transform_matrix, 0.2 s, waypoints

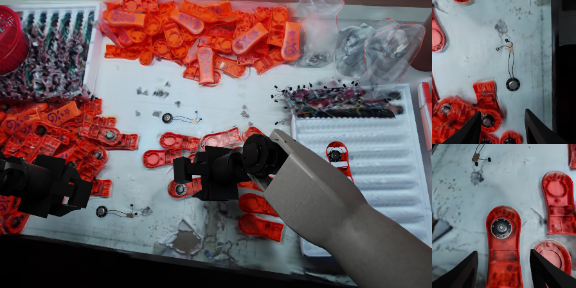R 481 111 40, -17 68 -71, 97 24 0, 49. L 417 322 118, -2 -26 -97, -100 9 0, 42. Camera 358 -39 782, 27 16 -95, 14 -98 -12
right matrix: -0.173 0.970 -0.172 0.481 0.692 0.244 0.679 0.111 0.700 -0.001 -0.714 0.040; gripper: 0.049
left matrix: -0.083 -0.996 -0.024 0.417 -0.962 0.087 -0.260 0.322 0.262 0.002 -0.965 0.118; gripper: 0.042

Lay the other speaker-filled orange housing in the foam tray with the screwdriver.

right matrix: -0.179 0.969 -0.171 0.479 0.688 0.247 0.682 0.113 0.703 0.005 -0.711 0.040; gripper: 0.050
left matrix: -0.084 -0.996 -0.024 0.417 -0.962 0.087 -0.259 0.322 0.260 0.001 -0.966 0.118
